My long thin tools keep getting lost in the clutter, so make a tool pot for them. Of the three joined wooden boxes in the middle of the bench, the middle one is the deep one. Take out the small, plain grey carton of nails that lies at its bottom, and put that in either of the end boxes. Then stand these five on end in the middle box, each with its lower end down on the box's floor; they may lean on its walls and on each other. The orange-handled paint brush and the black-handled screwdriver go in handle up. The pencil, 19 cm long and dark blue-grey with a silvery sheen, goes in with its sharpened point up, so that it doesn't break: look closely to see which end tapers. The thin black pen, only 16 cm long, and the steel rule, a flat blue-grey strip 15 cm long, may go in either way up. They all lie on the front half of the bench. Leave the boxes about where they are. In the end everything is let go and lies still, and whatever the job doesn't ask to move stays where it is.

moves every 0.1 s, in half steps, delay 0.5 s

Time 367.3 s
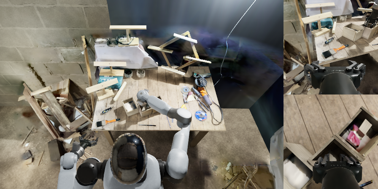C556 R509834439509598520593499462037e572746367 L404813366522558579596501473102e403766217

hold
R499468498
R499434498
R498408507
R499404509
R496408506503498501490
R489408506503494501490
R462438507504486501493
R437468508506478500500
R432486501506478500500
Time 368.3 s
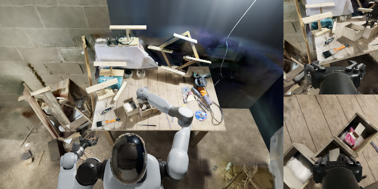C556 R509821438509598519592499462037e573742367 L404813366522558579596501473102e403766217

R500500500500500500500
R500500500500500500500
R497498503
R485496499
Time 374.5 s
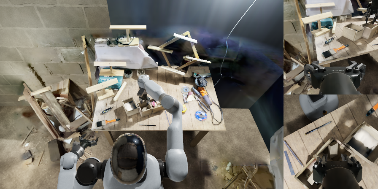C556 R507818436503599489410507543049e550714373 L404813366522558579596501473102e403766217

R499510498
R499512498498502501500e504520501
R501510497e504520501
R499510498
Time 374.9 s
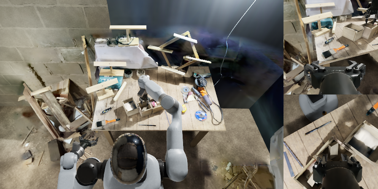C556 R507820436502599487411507545049e550716373 L404813366522558579596501473102e403766217

R503510501
R502512499
R500512500
R500512500
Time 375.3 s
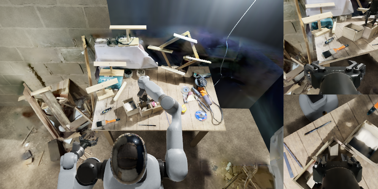C556 R507822435502599487411508545049e550718373 L404813366522558579596501473102e403766217

R502514499
R500514500
R499512498
R499512498
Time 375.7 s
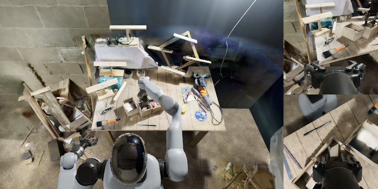C556 R507824435502599486411508545049e550720374 L404813366522558579596501473102e403766217

R499512498
R501514497
R499514498e506516500
R499514498e506518500
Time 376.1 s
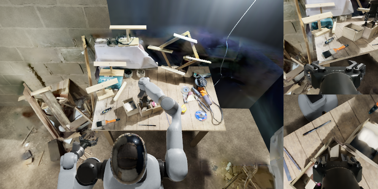C556 R508827435502599486411508545049e550721374 L404813366522558579596501473102e403766217

R499512496
R504510499
R503512501
R502512499
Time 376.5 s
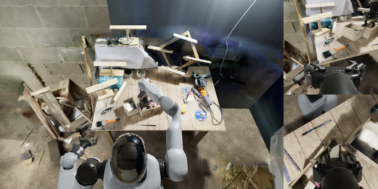C556 R508829435502599487411508545049e550723374 L404813366522558579596501473102e403766217

R502512499
R500512500
R502514499
R500514500
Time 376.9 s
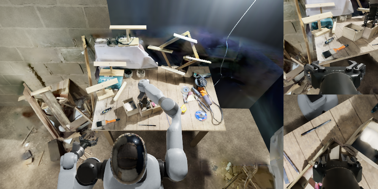C556 R507831434502599486411508545049e550725374 L404813366522558579596501473102e403766217

R500508500500500500476
R500504500500500500476
R498500501500500500484
R498500501500500500486
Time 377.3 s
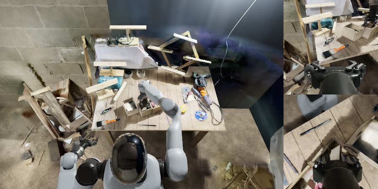C556 R508834434502599486411508545049e550726374 L404813366522558579596501473102e403766217

R498500501501500502487e508506499
R500500500501500502487e508506499
hold
hold
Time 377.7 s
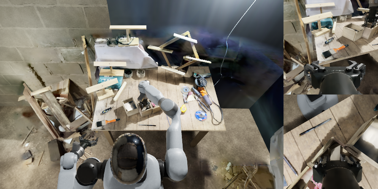C556 R508835434502599486411508545040e550727374 L404813366522558579596501473102e403766217

hold
hold
R499482509506486504490
R499464515510472509490
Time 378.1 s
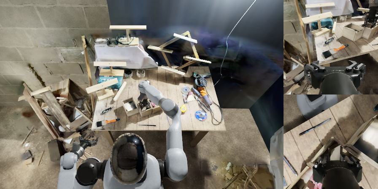C556 R508835434501599487411507545040e551727374 L404813366522558579596501473102e403766217

R498438518514470516490
R499426515515472518490
R503416508516476522490e592464479
R499414503518478525490e604476471
R482416498514488527490
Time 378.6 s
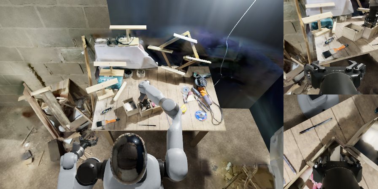C556 R507832435499599490407503536040e555724373 L404813366522558579596501473102e403766217

R468418501513498523490
R446452505509500514490
R434482507506500504490
R429498504503498503490e466524517
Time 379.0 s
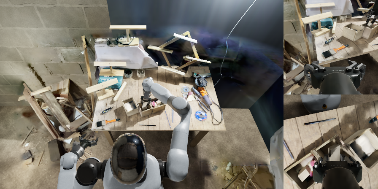C556 R508817437485599500403485518040e568716370 L404813366522558579596501473102e403766217

R429498504e463532516
R433502507501502504490
R431502508
R433506509
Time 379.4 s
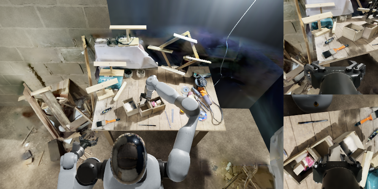C556 R499807438475597506405475516040e575714368 L404813366522558579596501473102e403766217

R431512510501502504490
R443512508e463532509
R470528505e481542505
R487542505
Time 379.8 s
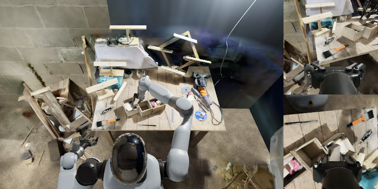C556 R484807438473596507405473515040e567718371 L404813366522558579596501473102e403766217

R492544503
R494524502
R499518503
R501520504
